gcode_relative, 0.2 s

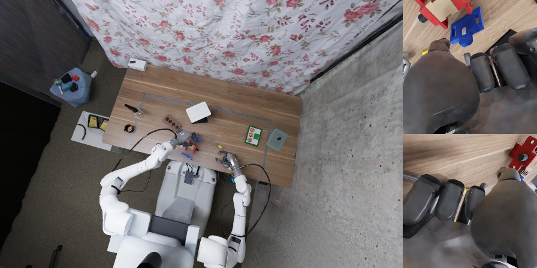R 422 -173 71, -3 83 -55, -90 21 38, 27, tips -27 -151 234, -25 -186 233, 0 -139 141, 17 -145 132, 34 -150 121. L 482 23 124, -4 -30 -95, 100 -4 -3, 35, tips -43 146 235, -42 191 234, -8 139 139, 10 147 132, 30 150 125. Camera 310 -83 1305, 19 5 -98, 25 -97 0

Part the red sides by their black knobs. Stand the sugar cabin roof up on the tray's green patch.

T1 G91 G1 X6.4 Y22.7 Z0.3 A-2.3 B6.0 C2.8 S30.3
T2 G91 G1 X-13.7 Y5.7 Z1.6 A0.4 B0.1 C-1.6 S50.4
T2 M100 (thumb) -2.7 -5.7 1.1
T2 M100 (index) -2.9 7.9 1.1
